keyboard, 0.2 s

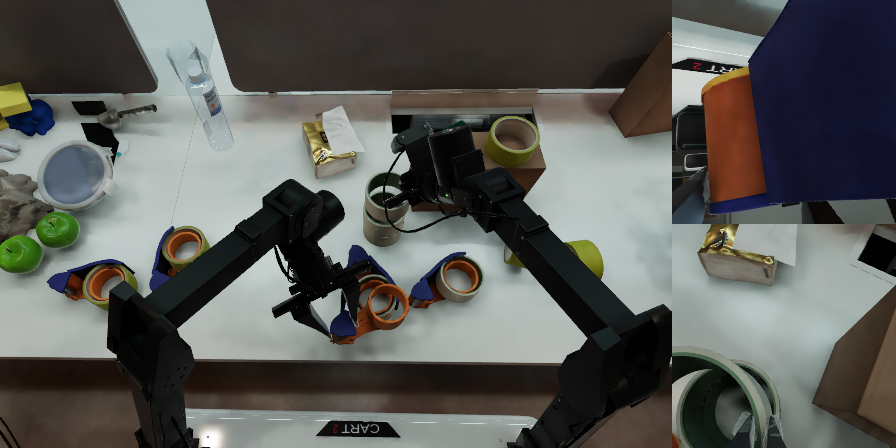R 116 669 457, -31 75 59, 88 -1 47, 7. L -11 692 191, 39 73 -57, 90 -16 41, 40. Camera 852, -2 88 48, 100 3 0

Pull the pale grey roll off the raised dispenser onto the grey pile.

R> f13 w1 e5 x7 L> x40
